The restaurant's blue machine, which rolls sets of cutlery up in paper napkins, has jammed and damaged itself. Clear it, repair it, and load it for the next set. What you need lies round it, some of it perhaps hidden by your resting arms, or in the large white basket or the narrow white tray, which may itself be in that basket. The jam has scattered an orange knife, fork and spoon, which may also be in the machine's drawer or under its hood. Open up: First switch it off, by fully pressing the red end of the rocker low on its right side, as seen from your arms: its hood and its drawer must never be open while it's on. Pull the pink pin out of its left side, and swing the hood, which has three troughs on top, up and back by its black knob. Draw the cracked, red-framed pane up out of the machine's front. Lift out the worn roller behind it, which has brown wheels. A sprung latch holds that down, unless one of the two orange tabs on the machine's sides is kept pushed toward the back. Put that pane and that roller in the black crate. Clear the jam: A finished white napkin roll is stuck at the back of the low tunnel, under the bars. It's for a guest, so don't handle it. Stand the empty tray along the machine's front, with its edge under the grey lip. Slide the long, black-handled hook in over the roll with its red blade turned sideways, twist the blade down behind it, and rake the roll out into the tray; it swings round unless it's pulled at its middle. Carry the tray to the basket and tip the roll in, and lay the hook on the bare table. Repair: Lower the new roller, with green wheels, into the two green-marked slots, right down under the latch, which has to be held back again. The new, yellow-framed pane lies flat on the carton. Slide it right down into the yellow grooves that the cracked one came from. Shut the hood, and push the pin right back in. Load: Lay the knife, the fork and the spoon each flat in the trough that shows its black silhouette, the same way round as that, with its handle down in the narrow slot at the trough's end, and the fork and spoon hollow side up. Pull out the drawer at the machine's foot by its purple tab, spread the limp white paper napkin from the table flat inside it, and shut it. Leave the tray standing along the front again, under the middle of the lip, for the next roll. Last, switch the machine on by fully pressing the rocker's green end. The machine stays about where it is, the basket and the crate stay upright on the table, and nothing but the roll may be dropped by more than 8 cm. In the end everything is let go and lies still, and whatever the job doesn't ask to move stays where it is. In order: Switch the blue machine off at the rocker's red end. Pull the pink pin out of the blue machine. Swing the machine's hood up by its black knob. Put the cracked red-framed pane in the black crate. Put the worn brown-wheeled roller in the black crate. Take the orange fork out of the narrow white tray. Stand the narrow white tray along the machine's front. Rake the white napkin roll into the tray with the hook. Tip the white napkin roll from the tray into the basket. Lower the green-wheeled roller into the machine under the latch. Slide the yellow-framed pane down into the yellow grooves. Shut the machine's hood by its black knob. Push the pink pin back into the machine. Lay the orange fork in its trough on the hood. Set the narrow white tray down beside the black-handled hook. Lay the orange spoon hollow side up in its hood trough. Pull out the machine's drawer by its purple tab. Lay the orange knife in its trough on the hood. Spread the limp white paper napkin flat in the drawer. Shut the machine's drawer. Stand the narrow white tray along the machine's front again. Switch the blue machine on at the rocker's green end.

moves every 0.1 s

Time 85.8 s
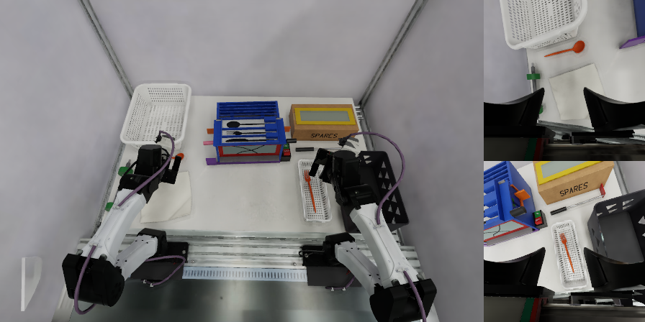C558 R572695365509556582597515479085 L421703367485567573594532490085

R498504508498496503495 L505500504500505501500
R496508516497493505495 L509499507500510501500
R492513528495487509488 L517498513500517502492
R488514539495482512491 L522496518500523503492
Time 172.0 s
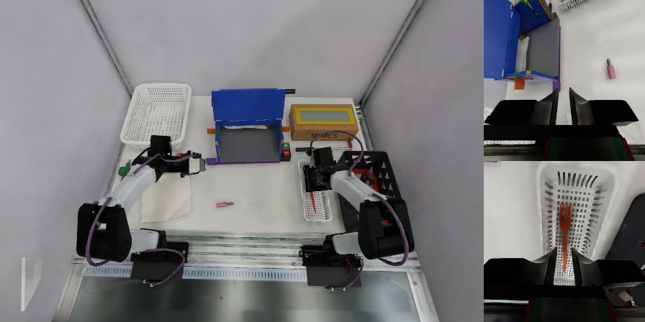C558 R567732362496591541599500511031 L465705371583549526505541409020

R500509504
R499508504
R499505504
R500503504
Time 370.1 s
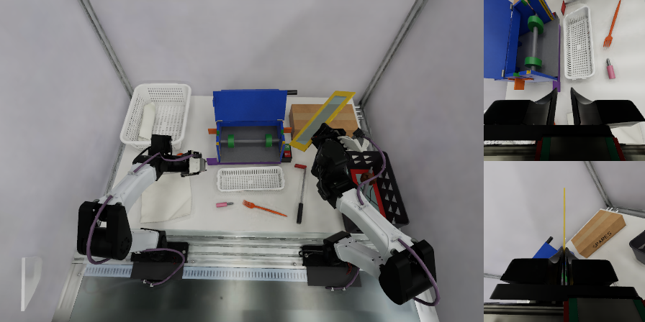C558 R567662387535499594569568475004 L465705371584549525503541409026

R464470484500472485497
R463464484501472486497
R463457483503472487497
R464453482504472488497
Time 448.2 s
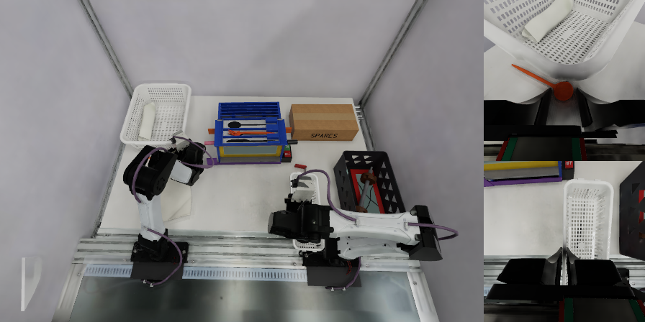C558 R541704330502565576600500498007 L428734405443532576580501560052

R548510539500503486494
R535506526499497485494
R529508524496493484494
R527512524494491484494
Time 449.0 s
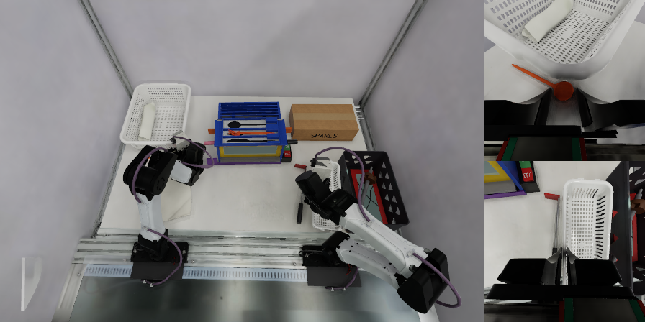C558 R563711349517568571599489487007 L428734405443532576580501560052

R506515530498493499494
R501519524499493499494
R499520521500494501494
R498518517502496501494
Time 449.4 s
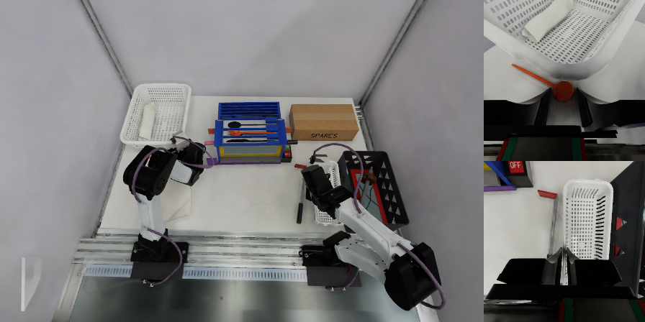C558 R567720355516573567599486492007 L428734405443532576580501560052

R497514516504498502494
R497508513504498501494
R497507511504499501494
R498506510504500501494
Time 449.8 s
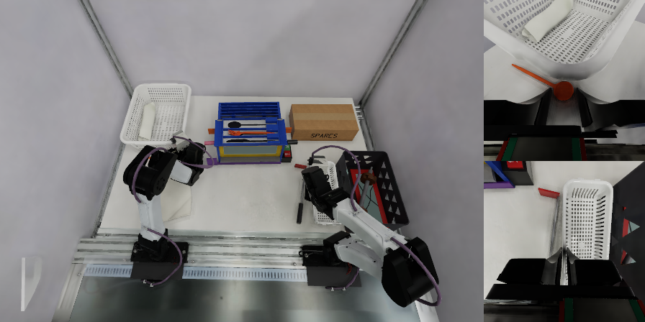C558 R566724356514572568599487494007 L428734405443532576580501560052

R499507509503500501494
R499505507
R499504508
R499504508
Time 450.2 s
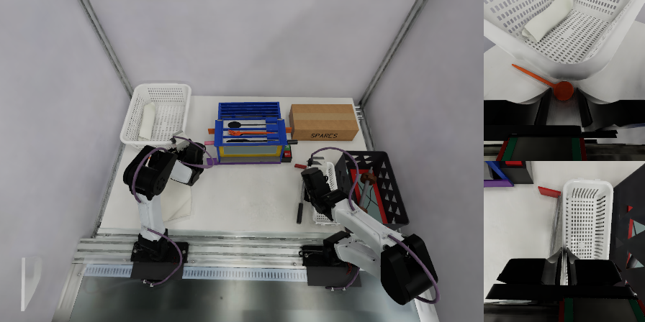C558 R566726357513572568599487495007 L428734405443532576580501560052

R500507506
R500507506
R500503506
R500501506
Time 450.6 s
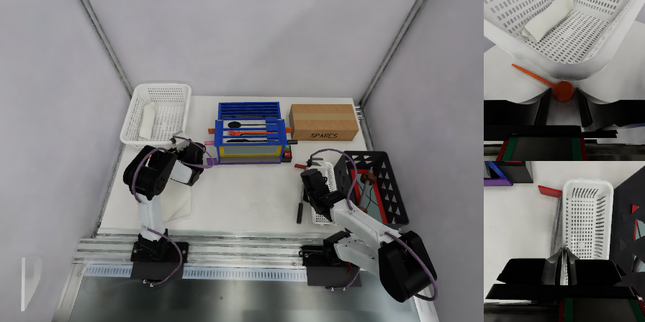C558 R566728357513571569599488495007 L428734405443532576580501560052

R501501504
R501501504
R501500503
R502500503
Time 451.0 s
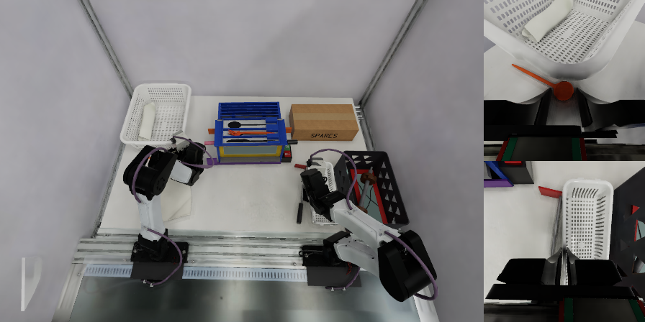C558 R566728358512571569599488495007 L428734405443532576580501560052

R502500503
R502500502
hold
hold
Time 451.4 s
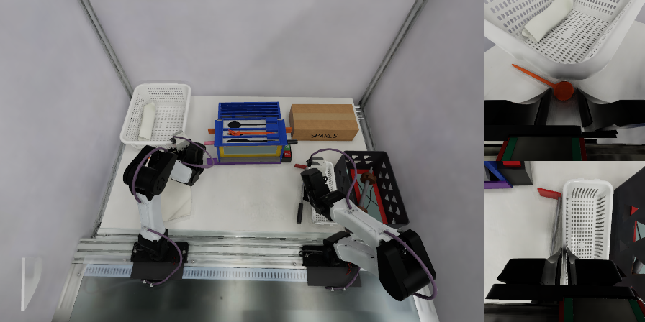C558 R566728358513571569599488494007 L428734405443532576580501560052

hold
L500500500500500500460
L500500500500500500460
L500500500500500500460
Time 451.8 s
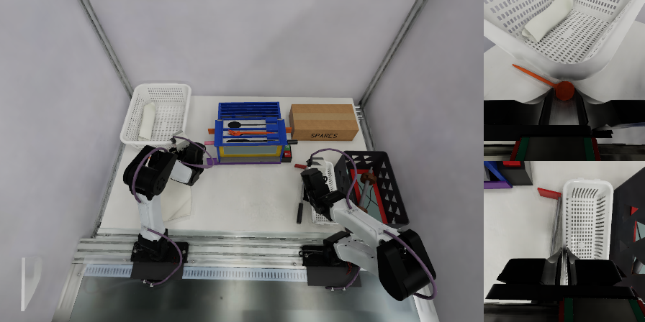C558 R566728358513571569599488494007 L428734405443532576580501560043

L500500500500500500460
L500500500500500500460
L504500495
L507500490
L511500484
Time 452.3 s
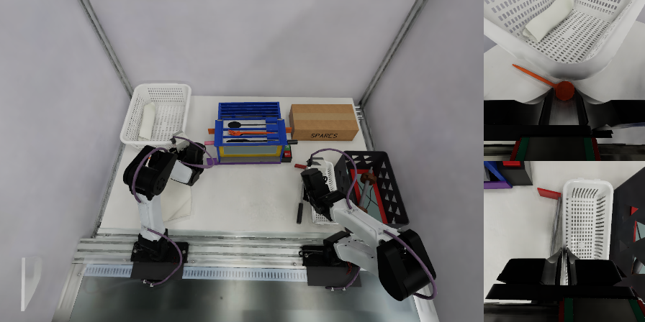C558 R566728358513571569599488494007 L428734404442532575580501560043

L513499480
L510499474499505499490
L504500471498509499490
L498500469497513498490
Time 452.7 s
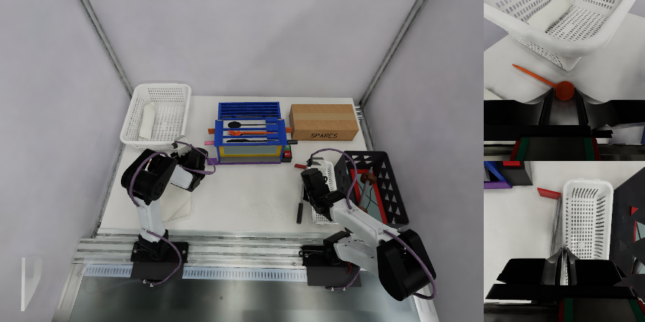C558 R566728358513571569599488494007 L430734397445533577582502558043

L499500473496518497490
L500500477496521497490
L500500481496520497490
L503500486497519497490
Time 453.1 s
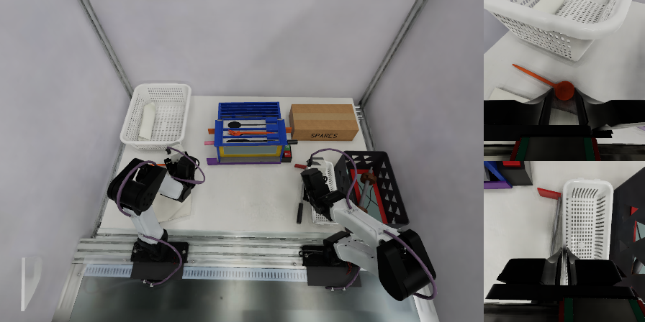C558 R566728358513571569599488494007 L428734390456538582589503546043

L507501491498515497490
L508501492499514497490
L507502491499513498490
L506502489499513497490
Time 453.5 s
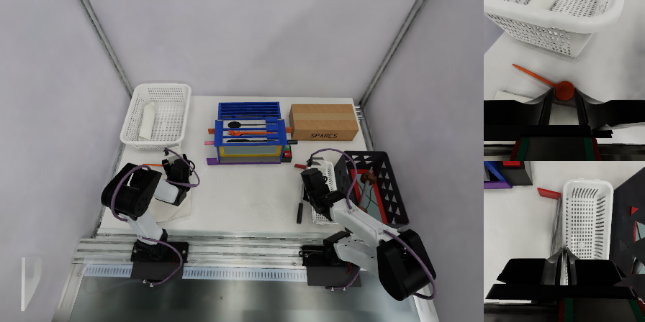C558 R566728358513571569599488494007 L427734388464540585593503538043

L505502489499512497490
L505502489498512497490
L506503490498511497490
L507504492498509497490
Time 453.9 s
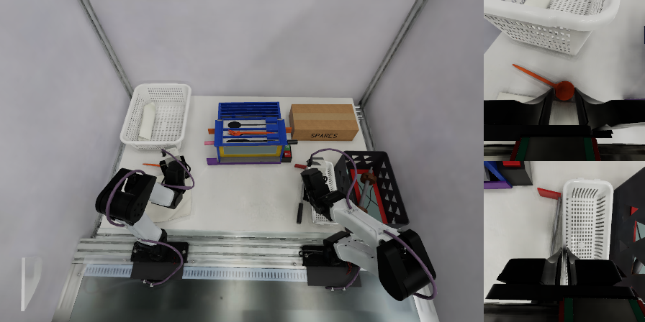C558 R566728358513571569599488494007 L427733386470540586595502532043

L507505493498507498490
L506506493498506499490
L506506493498505499490
L505506493498505499490
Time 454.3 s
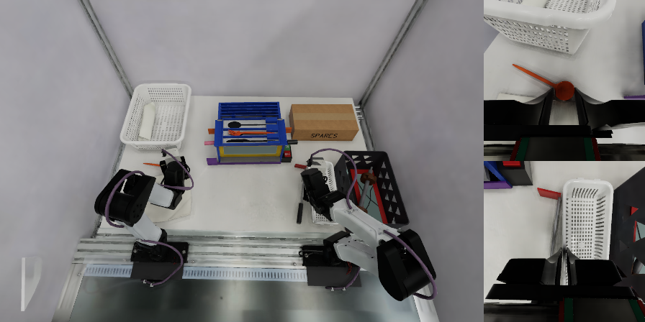C558 R566728358513571569599488494007 L427733385472541587596502529043

L505504494499504498490
L504504496499503498490
L504504497499502498490
L503504498
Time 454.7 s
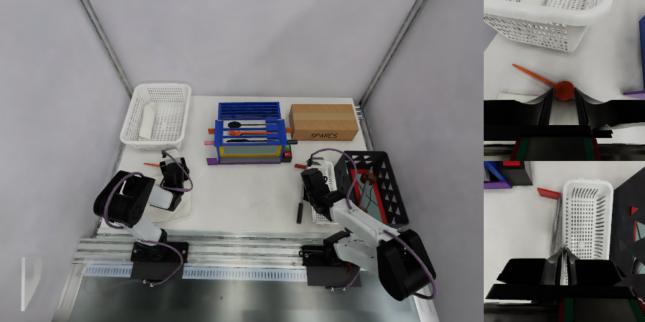C558 R566728358513571569599488494007 L428733385474541588596502527043

L503504499
L503504499
L503504499
L502504499
L502504499
L502504499
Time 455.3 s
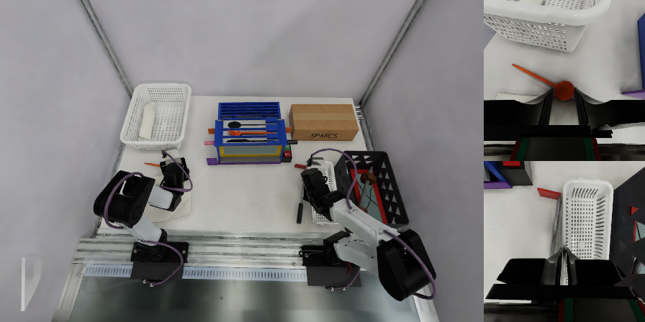C558 R566728358513571569599488494007 L428733385475541588596502526043

L501503499
L501503498
L500503498
L500503498
L500503499
L500503499
L500503499
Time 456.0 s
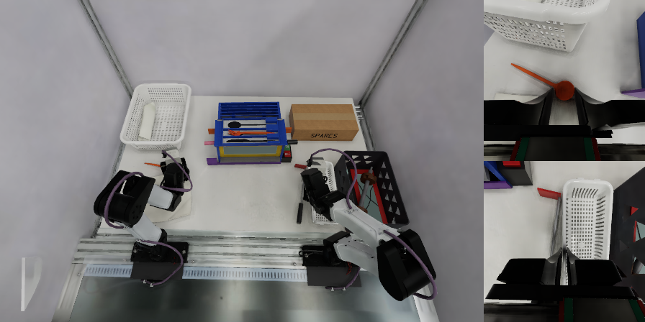C558 R566728358513571569599488494007 L429734384476541588597501526043

L500502499
hold
hold
L498500499
